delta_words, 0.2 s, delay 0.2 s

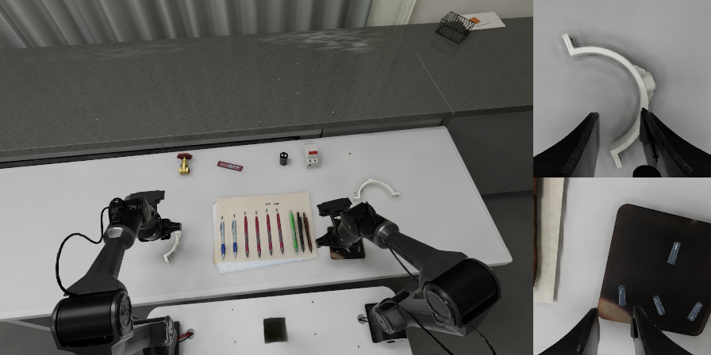R 179 894 317, -2 100 1, 97 2 25, 20. L -313 855 346, -3 96 27, 100 0 10, 29. Camera 942, -2 85 52, 100 2 0

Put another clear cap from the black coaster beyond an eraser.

R right 4 down 8 away 1 tipnear 1 tipright 2 close 1 L right 0 tipaway 0 open 1
